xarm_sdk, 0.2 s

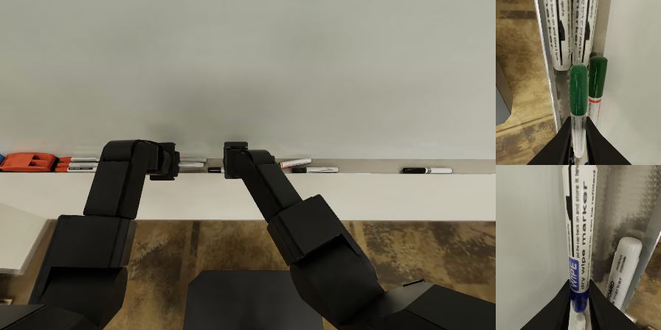R 577 67 29, 54 10 -83, -84 -1 -55, 18. L 553 244 36, 41 -12 -91, 91 0 41, 15. Base. Camera 218 26 622, 50 0 -87, 0 -100 0
right.set_servo_cartesian([576.6, 67.2, 29.5, -146.6, 4.7, -86.3])
right.set_gripper_position(150)
left.set_servo_cartesian([552.8, 244.4, 36.0, 155.7, 6.3, 87.4])
left.set_gripper_position(125)
base.move(0.0, 0.0, 0.0)

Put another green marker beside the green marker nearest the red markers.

right.set_servo_cartesian([577.5, 70.3, 30.8, -146.6, 5.2, -86.7])
right.set_gripper_position(257)
left.set_servo_cartesian([553.7, 244.5, 35.7, 155.7, 6.3, 87.4])
left.set_gripper_position(229)
